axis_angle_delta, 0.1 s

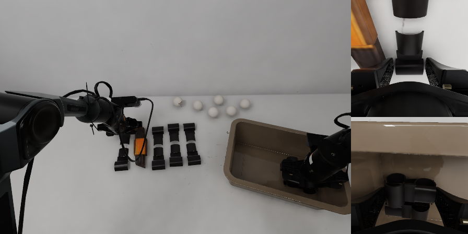R 253 -320 42, 13 -15 -98, 29 95 -11, 79. L 457 223 13, 41 3 -91, -7 100 0, 50. Camera 17 31 586, 66 1 -75, 0 -100 -2

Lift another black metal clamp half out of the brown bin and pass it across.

right position: -0.1 0.2 1.2; rotation: 0.02 -0.10 0.99 0.6; gripper: 7.0
left position: -0.3 0.0 0.7; rotation: -0.30 0.59 0.75 0.2; gripper: 5.0
